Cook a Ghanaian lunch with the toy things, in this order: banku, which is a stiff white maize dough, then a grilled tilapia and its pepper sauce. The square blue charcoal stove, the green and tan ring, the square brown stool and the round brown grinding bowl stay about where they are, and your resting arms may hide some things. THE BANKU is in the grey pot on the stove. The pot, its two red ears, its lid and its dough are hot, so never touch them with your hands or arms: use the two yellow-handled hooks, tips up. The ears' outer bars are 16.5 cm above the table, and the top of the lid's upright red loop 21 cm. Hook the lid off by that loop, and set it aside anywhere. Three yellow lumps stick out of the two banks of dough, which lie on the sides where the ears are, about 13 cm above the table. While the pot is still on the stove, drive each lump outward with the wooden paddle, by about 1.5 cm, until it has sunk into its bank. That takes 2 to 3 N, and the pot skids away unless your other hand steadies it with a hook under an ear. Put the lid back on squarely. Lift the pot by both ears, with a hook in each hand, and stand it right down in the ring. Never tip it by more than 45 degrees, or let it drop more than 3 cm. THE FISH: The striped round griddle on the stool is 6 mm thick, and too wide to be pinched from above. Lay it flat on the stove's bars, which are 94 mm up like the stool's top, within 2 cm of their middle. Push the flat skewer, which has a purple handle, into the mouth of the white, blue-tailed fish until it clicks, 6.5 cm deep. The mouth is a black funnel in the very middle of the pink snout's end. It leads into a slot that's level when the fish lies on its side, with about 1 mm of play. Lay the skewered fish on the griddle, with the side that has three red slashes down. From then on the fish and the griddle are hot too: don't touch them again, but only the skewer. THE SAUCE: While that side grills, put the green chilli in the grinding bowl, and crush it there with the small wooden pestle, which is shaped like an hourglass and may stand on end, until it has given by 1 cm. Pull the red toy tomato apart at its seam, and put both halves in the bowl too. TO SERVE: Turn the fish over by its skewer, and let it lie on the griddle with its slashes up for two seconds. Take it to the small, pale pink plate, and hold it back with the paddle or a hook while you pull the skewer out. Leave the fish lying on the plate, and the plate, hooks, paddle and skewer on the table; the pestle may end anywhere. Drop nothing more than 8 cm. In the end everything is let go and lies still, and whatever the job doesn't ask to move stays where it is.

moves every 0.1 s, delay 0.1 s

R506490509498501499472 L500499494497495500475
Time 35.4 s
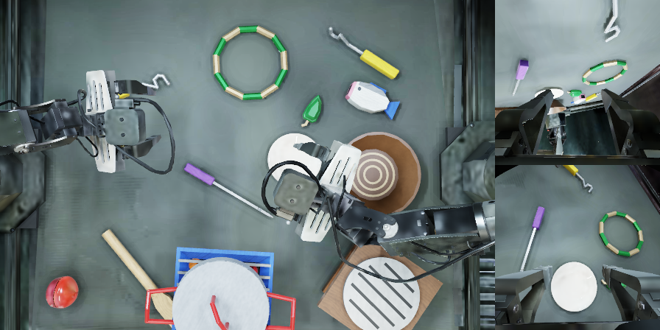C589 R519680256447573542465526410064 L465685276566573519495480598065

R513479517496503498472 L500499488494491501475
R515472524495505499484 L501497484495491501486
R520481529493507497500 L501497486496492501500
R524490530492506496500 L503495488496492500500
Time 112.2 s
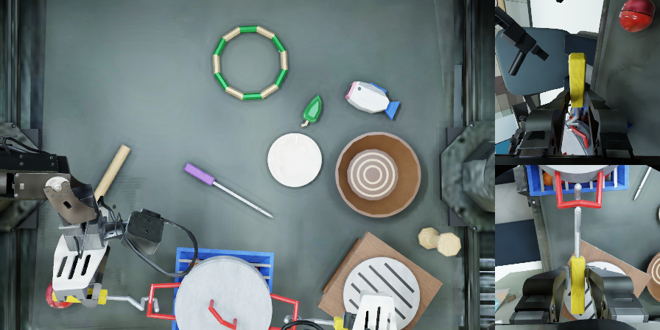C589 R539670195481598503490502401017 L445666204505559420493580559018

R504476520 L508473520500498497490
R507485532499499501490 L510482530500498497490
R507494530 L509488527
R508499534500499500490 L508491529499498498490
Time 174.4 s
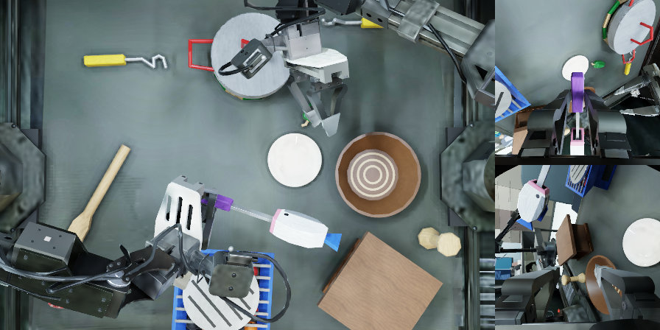C589 R530667268516547413532414459044 L489661241548579539518447583016

R499493506519489512500 L486498494520510490490
R498494506519488513500 L486499495521510490490
R498494506520488513500 L486500495521509490490
R500498505519488511500 L486503495521510491490
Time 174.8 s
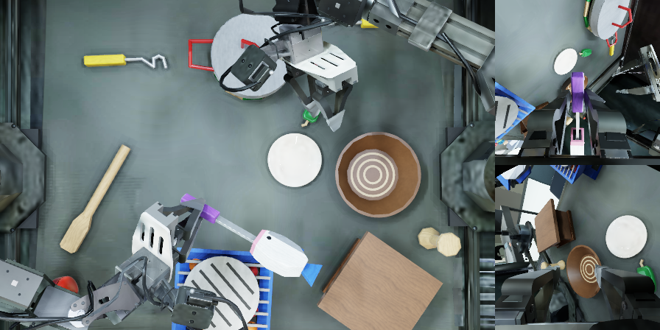C589 R531667271519566427548429448044 L485661238562561549520427566016

R501501504519488511500 L487506494522510491490
R501506505519488511500 L487509494522510491490
R502510505518488511500 L487512493522510491490
R501516505518489510500 L487516492523510491490
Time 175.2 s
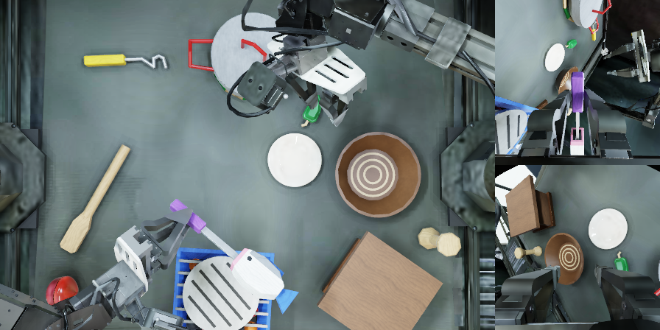C589 R531669273519580444562446443044 L481662235572544553517414548016

R500519506519489510500 L487518492522511490490
R500525506519488511500 L487520492522511490490
R501529506518488511500 L486522493522510491490
R500534506518488511500 L487522493522510491490
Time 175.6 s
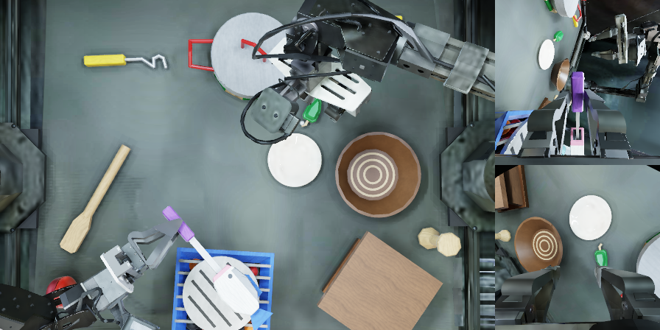C589 R531677276515592465575466443044 L477667232583522552510404525016

R500538507518489510500 L487523493521510491490
R500525503512492507500 L490516496515507494490
R499525503512492507500 L492516497511505496490
R499527504513492507500 L494518500508503497490
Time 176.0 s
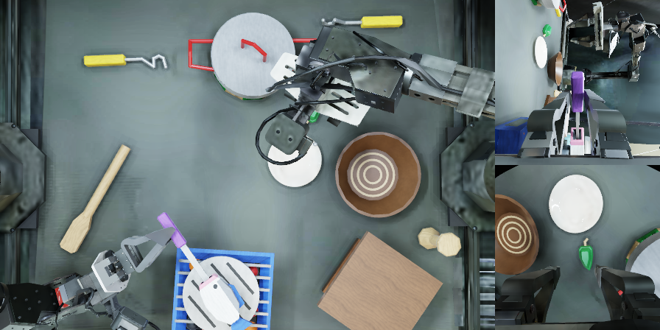C589 R532688279508598483583484447044 L474674228589505546503400505016

R499525503512492507500 L494517501507502498490
R500522501508493505500 L496514501504502498490
R499519500505495503500 L497512501502502499490
R499517500503497502500 L497511502
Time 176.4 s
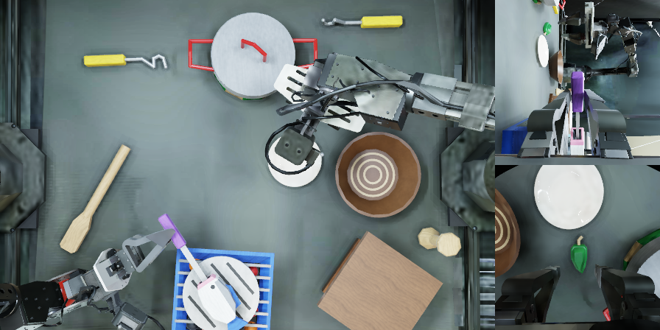C589 R532697281502600495588496453044 L473679227590501544501400501016

R500516498502497501500 L498509502
R501515498 L498507502
R500513497502498500500 L498506502
R501513497 L498505501
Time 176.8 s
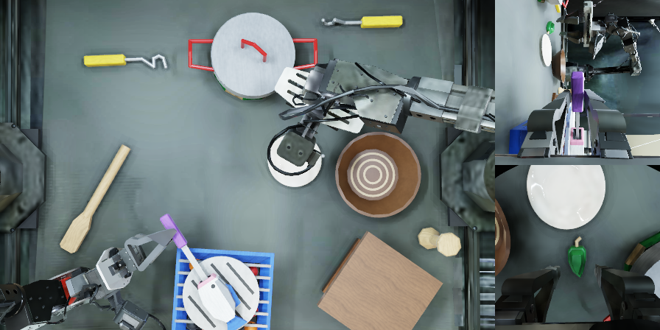C589 R532701281501600496589498454044 L473681227590501544501400500016

R501511497 L498504501
R501508498 L498504502
R500505497 L498503502
R499502498 L498503503
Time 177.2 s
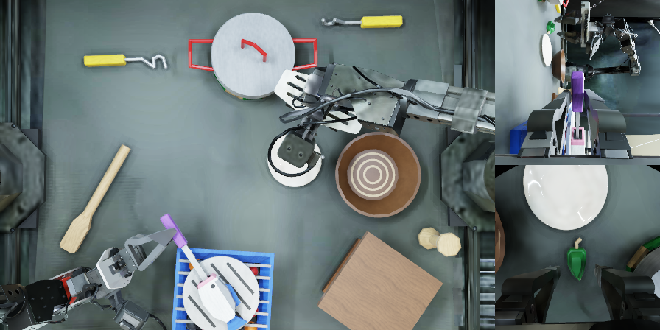C589 R532703281500600497589499455044 L473681227590501544500400501016

R498499499501499501500 L497503505501499500490
R497499499 L497503504
R497500499 L498503504
R497500499 L497503504
R497499499 L498503504
R498500499 L498503504
R498500499 L497503504
R498499499 L497503504
R498500499 L497503504
R497500499 L497503504
R497499499 L498503503
R498500499 L498503504
R497499499 L497503503
R498499499 L497503503
R500509497501499500500 L497503503502500500525
R501518495 L497503503502500500525
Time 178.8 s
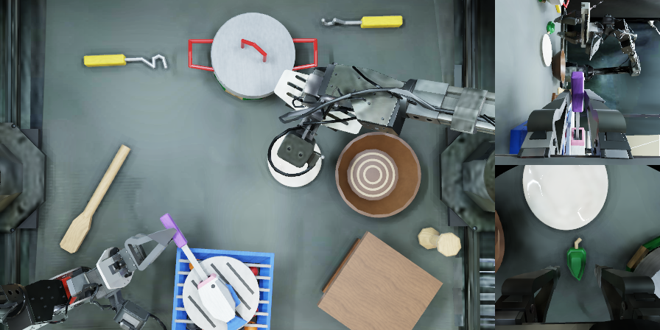C589 R532703281500600498589499455044 L473682228590501544500400501020

R502524494 L498503504502500500519
R502525494 L498502504
R501517495 L497502503
R501510496 L497503504
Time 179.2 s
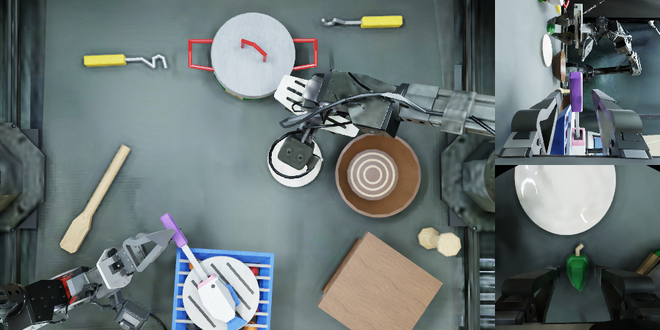C589 R532709280500600498589500455044 L473682227590501544501400501039

R500504497 L497503504
R498502498 L497502504
R499503498500500500460 L484499497501500500500
R499503498500500500460 L471495492500500500500
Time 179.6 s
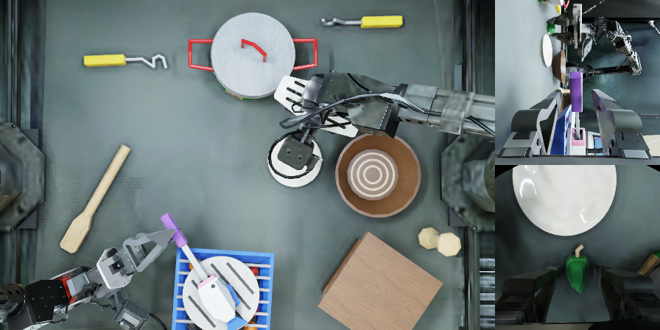C589 R532709280499600498589500455036 L473682228590501545501400501039

R499502498501500500471 L463492486499501500500
R499502498501500500474 L461488487494501501525
R499502498500500500474 L461487490489499502525
R499502498500500500474 L473490496492499502514
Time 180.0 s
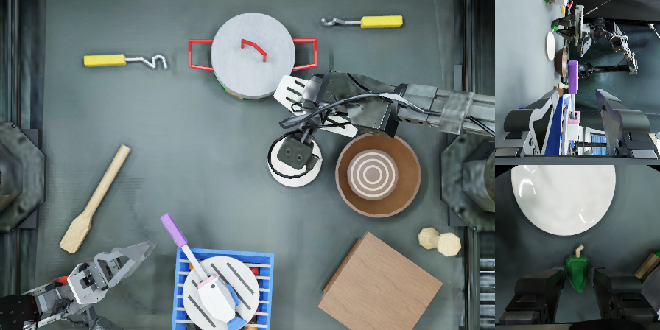C589 R532709281499600498589500455027 L460678221590506544502401510062

R499502498 L477489495489499502500
R499502498 L478485495485498503500
R500503497 L473483491480499503500
R499502498 L471484489479499503500
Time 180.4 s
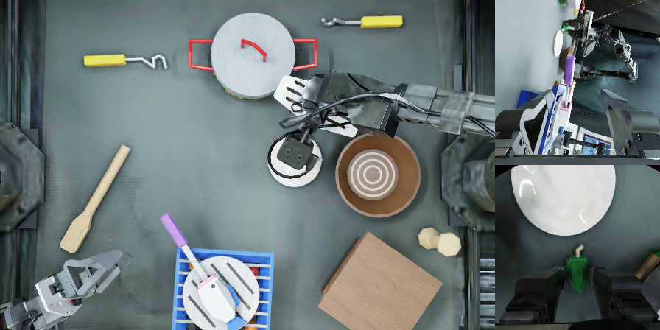C589 R532709281499600498589500455027 L452673218589518543505404529063

R499487497 L475488492482498503500
R499472496 L479491494486498502500
R496459496501498502490 L482493496488497502500
R494464497502499503490 L487494498491498501500
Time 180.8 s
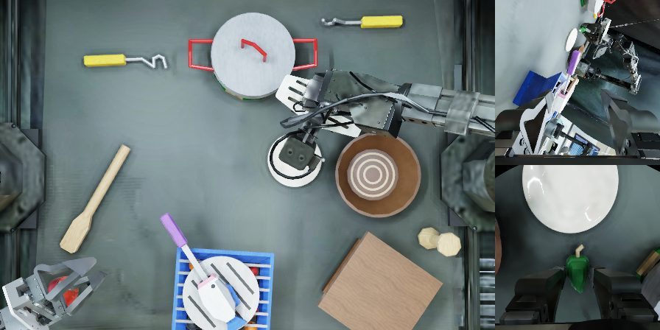C589 R533705280502600498589498455027 L445670215587529540508412546063

R504470489501497502490 L487496497491499501500
R514474481501495501490 L486497496489498501500
R522475475500495500490 L484496494488498501500
R517483479500496500490 L487497496491499500500
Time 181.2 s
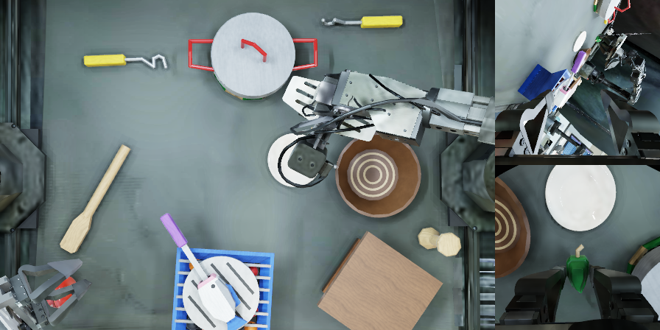C589 R536694275500600498591499459027 L439669212585538536510421560063

R520490478500495500490 L487498496491499500500
R524495474500494500490 L486500496490498501500
R528495468500493500490 L484500494488499501500
R520497476500495500490 L488500496492499501500
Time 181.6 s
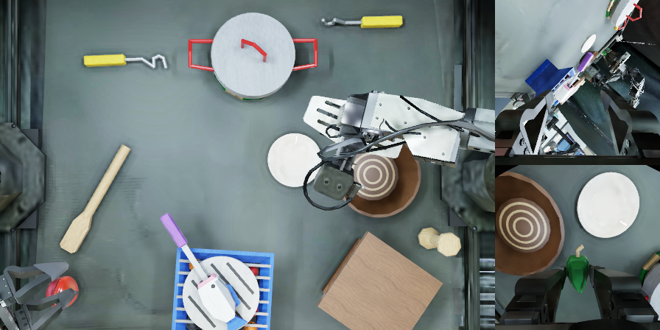C589 R543691268501600498593499464027 L435668211584544532511429569063

R520503476500495500490 L487502495491499501500
R524508474500494500490 L486505494489499502500
R527510469500493501490 L483506492487499502500
R518507479500495501490 L488504494492500501500
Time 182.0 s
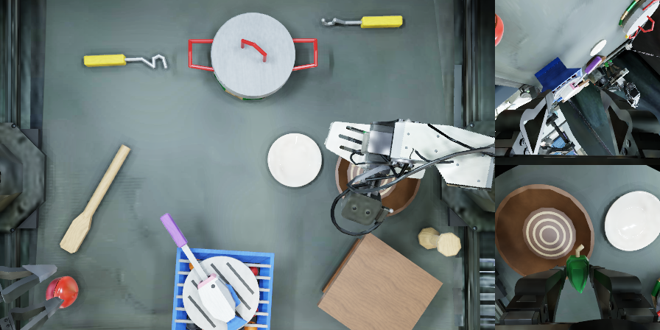C589 R553691259500600498596499472027 L429669208582551525512442581063

R517513480500496500490 L487508496492499501500
R520520479500496500490 L484513497489498501500
R518521479500495500490 L485514498491499501500
R512524487500497499490 L482520498490499501500
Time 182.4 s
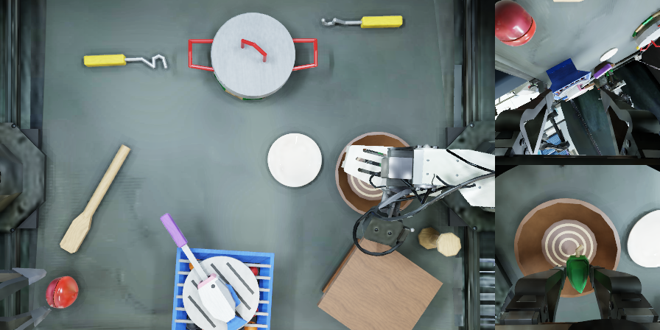C589 R559696252500600498597500477027 L424672205581557517512455589063

R507529494 L478527496487499502500
R504532498 L475533494485499503500
R504531498 L476535494485499503500
R503522498 L485527499491499501500
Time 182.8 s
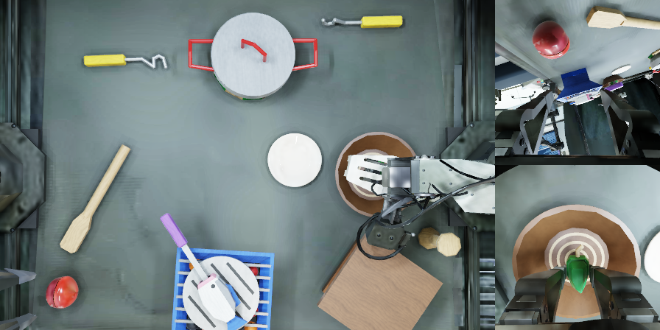C589 R560705251500600498597500477027 L415681201577563505511479597063

R503513498 L488526501493500500500
R504507499 L489528501493499500500
R504505498 L489527500493500500500
R503504499 L492522502496501499500
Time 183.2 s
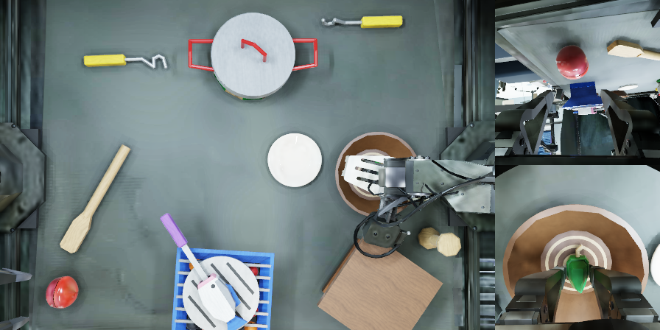C589 R560707251499600498597500477027 L410688199575566498510492599063

R503504499 L500519504499500498500
R502503499 L506518505501500497500
R501503499 L509516507502500497500
R501502499 L510514507502499497500
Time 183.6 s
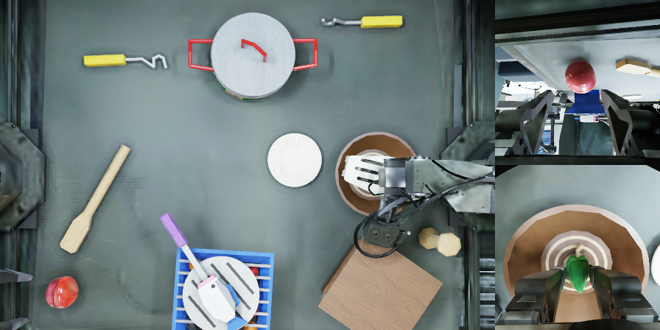C589 R560707251500600498597500477027 L408694197575566493510499599063

L510512508502499498500
R499501500 L509512509502499498500
R498501499 L509510509503499497500
R498501499 L508507509504499497500
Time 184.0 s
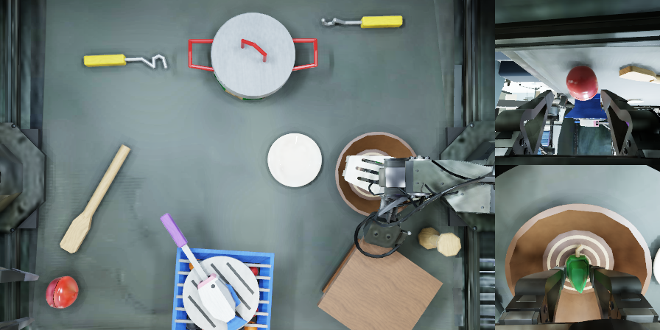C589 R561707251501600498597499477027 L409697197574566491510503599063

R498501499 L507506510504499497500
R497501499 L506503508503499497500
R498502500 L504502506503500497500
R498501500 L505502506503500497500
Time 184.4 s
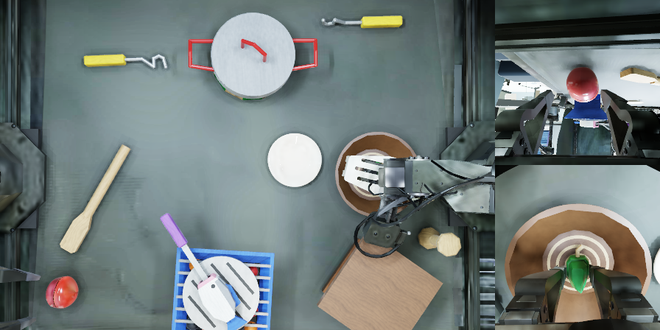C589 R560707251501600498597498477027 L410697197575566491509503600063

L504502507503500498500
L504502507503500498500
L505502507503500497500
L505503507503500497500
L505503507503500497500
L504503508504500498500
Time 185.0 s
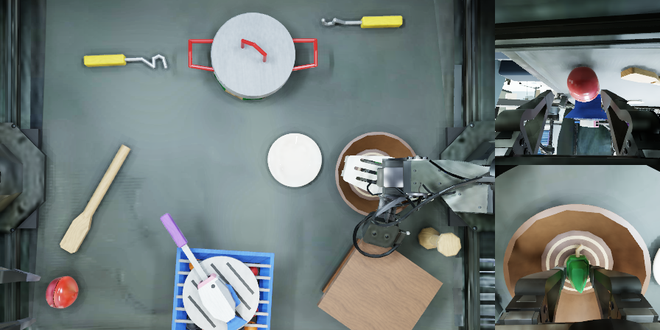C589 R560707251501600498597499477027 L410697196575566491510503599063

L504503508504500498500
L504503508503499498500
L504503508504500498500
L504503507504500497500
L504503507503500497500
L505502507503500498500
R500500500500500501516 L505502507504500497500
R500500500500500501516 L504503508504500498500
R501500499500500500513 L505502507503500498500
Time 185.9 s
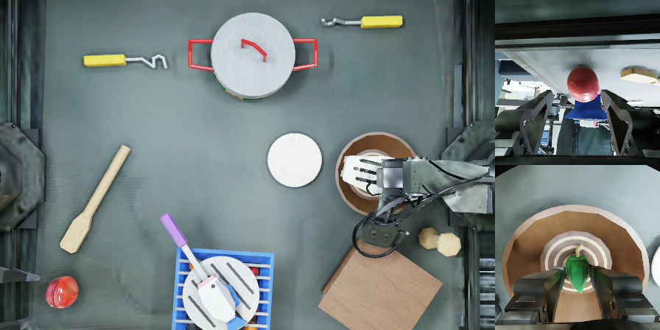C589 R559707251500600498597500478040 L410697197575566491509503600063

L505503507503500497500
R503500500 L504502507503500497500
R502500500 L504502508504500497500
R503500500 L504502507504500498500
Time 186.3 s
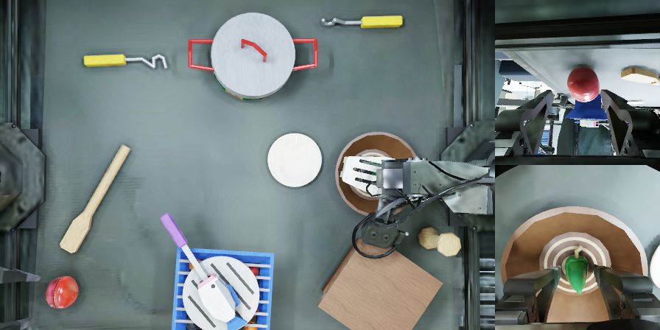C589 R559707251500600498597500478041 L410697197575566491509503600063

R502475499500499500500 L505503508504499498500
R501451498500498501500 L504503507503500498500
R506439491498493501515 L504503507503500498500
R512440486497488500515 L504502506503500497500
R518448480495482499508 L505502507503500497500
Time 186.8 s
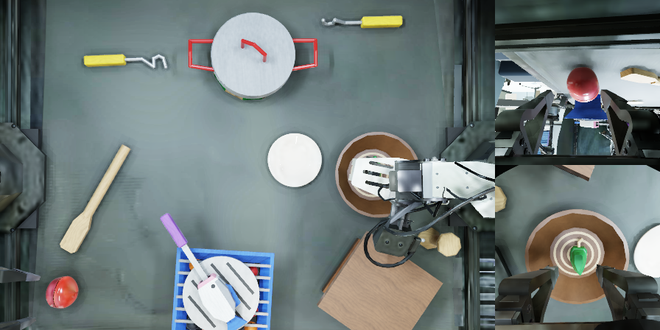C589 R561690248500600497599500484055 L410697197574566491509503600063

R522454476494479498500 L505502507504500497500
R523464475493478498500 L505502507503500497500
R523472474493477498500 L505503507503499498500
R525484474494478498500 L504502508504500497500
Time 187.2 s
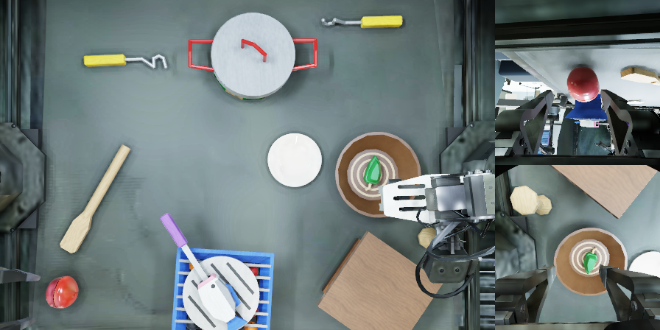C589 R569676240504599490599497511056 L410697196575566491510503599063

R527494474494478497500 L504503507503500498500
R527499475493477496500 L505503507503500497500
R528503476494477496500 L504503508503499498500
R527503476494478496500 L504503508504499498500
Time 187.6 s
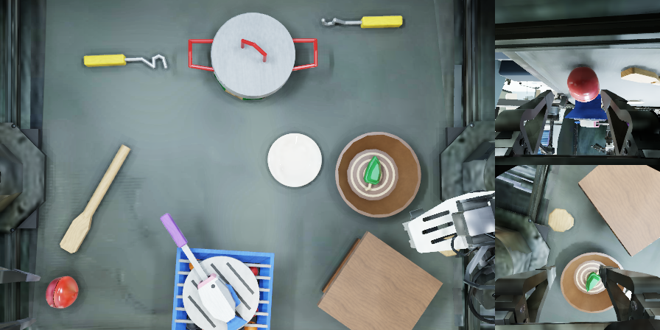C589 R576674232508599485594498534056 L410697196575566491510503599063

R527504476494477496500 L505502508504500497500
R525509476494478496500 L504502507503500497500
R523513478494480497500 L505502507503500497500
R515511486496487498500 L504503507503500497500
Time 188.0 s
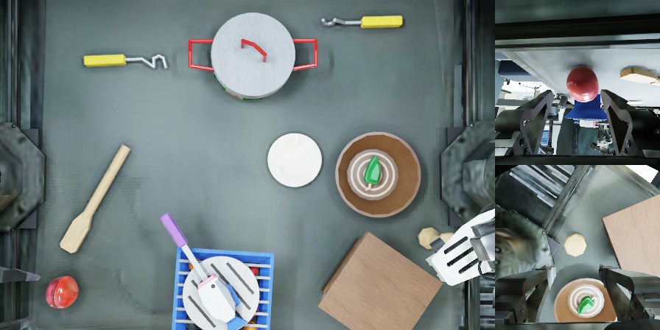C589 R584675223514597481581499558056 L410697197575566491509503600063

R509515493498494498500 L505503507504500497500
R507519497499497497500 L504503507504500498500
R506520498500498497500 L504503507504500498500
R506518499500498497500 L504503507504500498500
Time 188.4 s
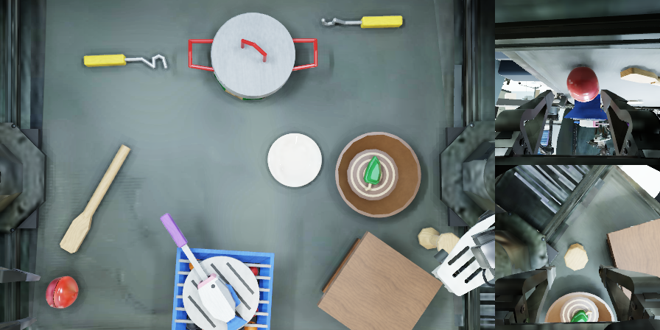C589 R586679220516597480576501565056 L410697197575566491509503600063

R506516499500498497500 L504502507503500497500
R506514500500498497500 L505502507503500497500
R506513500500498497500 L504503507503500498500
R506513500500498497500 L504503507504500498500
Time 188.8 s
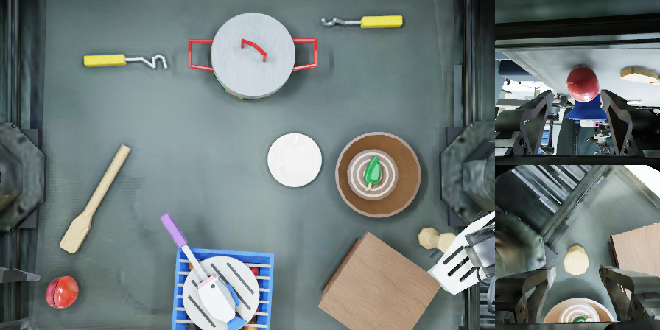C589 R587683219517596480576501566056 L410697197575566491509503600063

R506510500500498497500 L505503507504500497500
R505506500500498497500 L505502507503500497500
R503503500500499498500 L505502507503500498500
R502501501 L505503507504500497500
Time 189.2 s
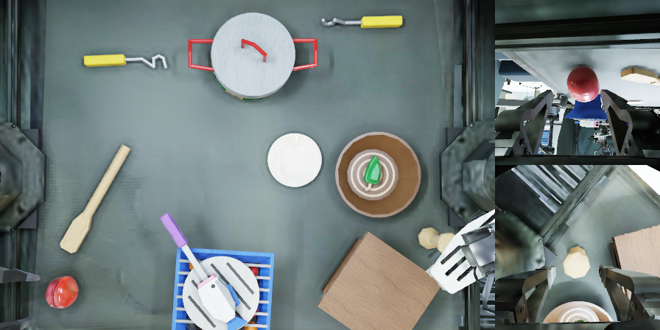C589 R587685219518596480575500566056 L410697196575566491510503599063

R502501501 L505503507504500497500
R502501501 L505502508503499497500
R502501500 L504502508503499497500
R502501500 L505503507504500497500
R502502501 L504503507504500498500
R502501500 L504503507503500498500
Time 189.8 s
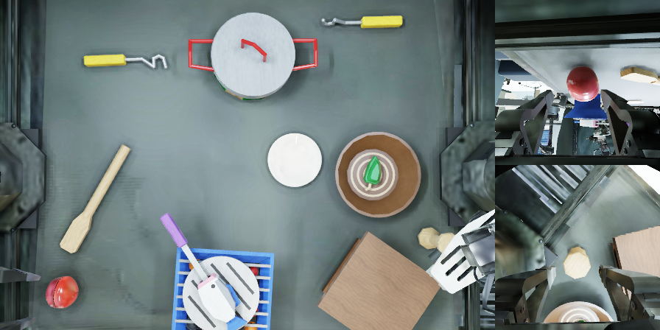C589 R587685219518596480575500566056 L410697197575566491509503600063

R502501501 L504503507503500498500
R502501500 L504503507503500498500
R502501500 L505503507503500497500
R502501500 L504502507503500497500
R502501500 L505502508504500497500
R502501500 L505503508504500497500
R501501500 L504503508504500498500
L504503508504500498500
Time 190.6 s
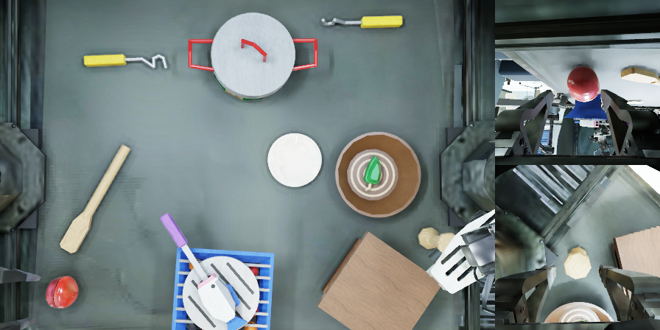C589 R587685219519596480575500566056 L410697196575566491509503599063

L504502507503499498500
L505503507503500497500
L504502507503500497500
R503511501 L509508510504500497500
R504520502 L513515514505499497500
R505525502 L517518514506499497500
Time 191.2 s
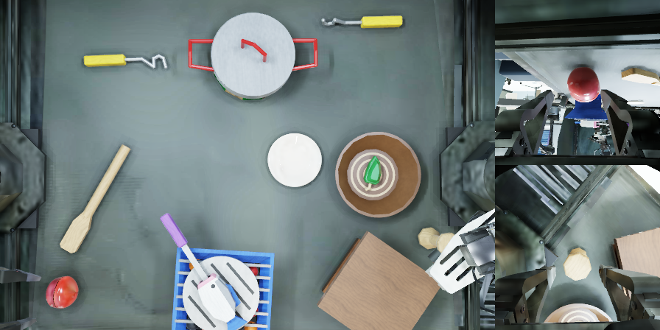C589 R587686219519596480574500567056 L410698196575566490510504599063

R505525502 L519517513505499498500
R504516501 L519515511504500498500
R503508501 L519516511504499498500
R501502500 L514512511505500498500
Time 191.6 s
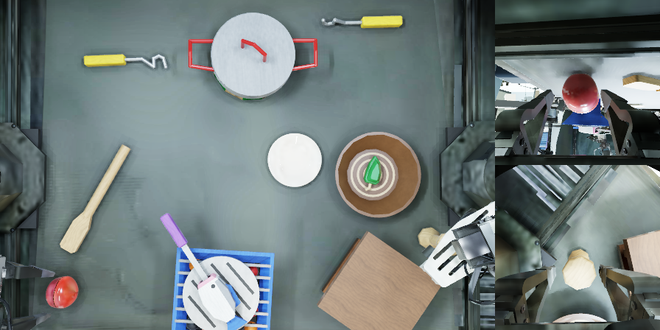C589 R588693219518596479575500567056 L415703197575566491509503600063

R500500500 L509507511505500497500
R499499500500500501460 L505503508504500497500
R500499500500500501460 L503501506503500498500
R499499500500500501460 L504502507503500498460
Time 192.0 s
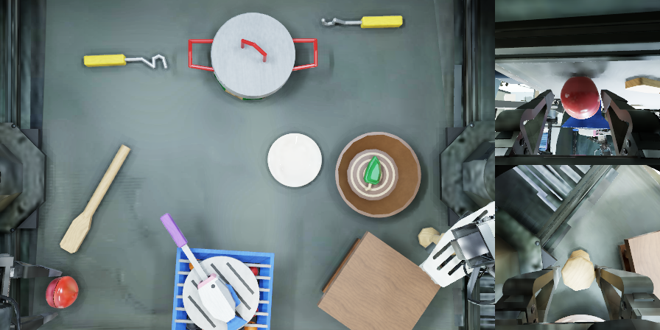C589 R588693220519596480575499567038 L416704197575566491509503600063

R499499499500500501463 L504502507503500498460
R499499500500500501463 L504502507503500498460
R499499499500500501463 L503502507503500498460
L503502507503500498460
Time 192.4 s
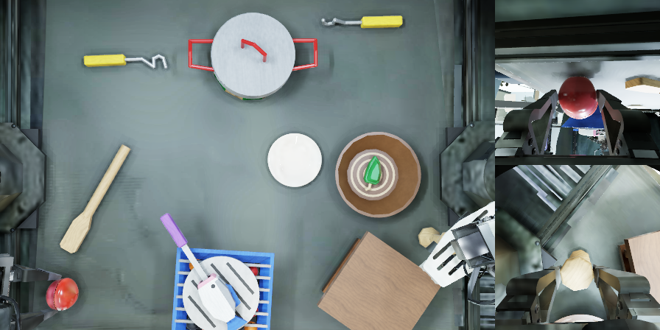C589 R588693220519596480575499567038 L416704197575566491509503600051

L503502507503500498460
L503502507503500498490
R498499500 L503502507503500498490
L503502507503500498490
L503502507503500498490
R498485501 L503502507503500498490
R497470502500502501490 L503502507503500498490
R496460502 L503502507503500498490
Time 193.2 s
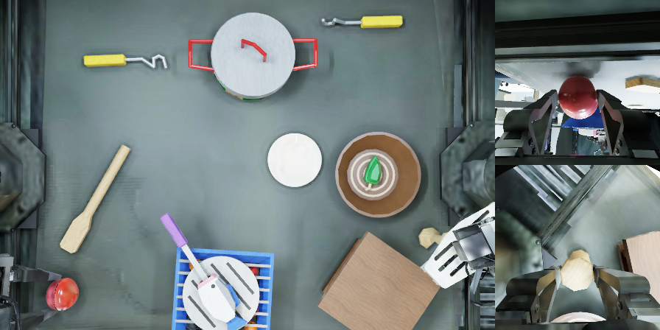C589 R588688219518596480574500567038 L416704197575566491509503600051

R497467502 L503502507503500498490
R491460511499508501490 L505479507503498499490
R484450519500514501490 L506456506502497500490
R480453524500518500490 L510458506500493504490
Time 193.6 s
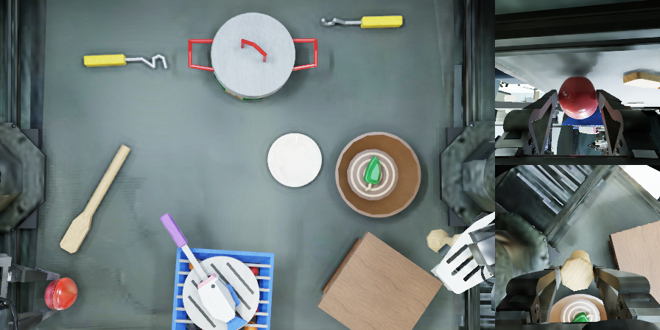C589 R585674222516596478579501561038 L417697197575566492510501600051

R480461524500518499490 L513474509500489507490
R483471521500515498490 L513487510501489508490
R480481523500518498490 L515491510501488511490
R476488527500520499490 L517493510500486514490
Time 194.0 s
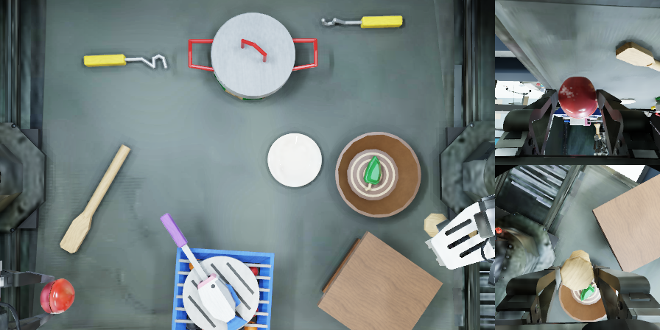C589 R578664229513596476589500546038 L420690200569572499500501600051

R482494520500515500490 L513496507500489510490
R481501520500515500490 L513496508499490510490
R478506523500518501490 L514495509499490513490
R480506521500516501490 L515495509498490511490
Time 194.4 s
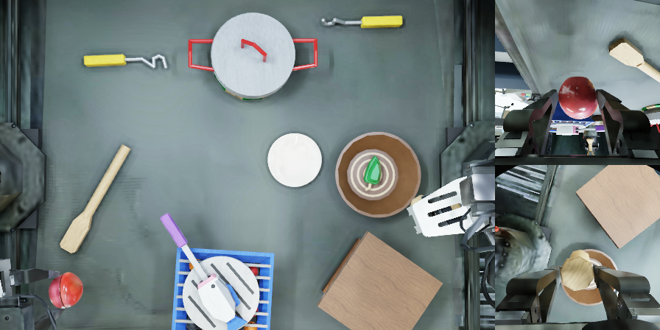C589 R570663238507596474597500525038 L425688203555583507486501599050

R483514521499515500490 L514496511497491511490
R483521521499516499490 L513496511496492512490
R486524521499516498490 L514496512496492512490
R488530518499515498490 L516495515494491513490
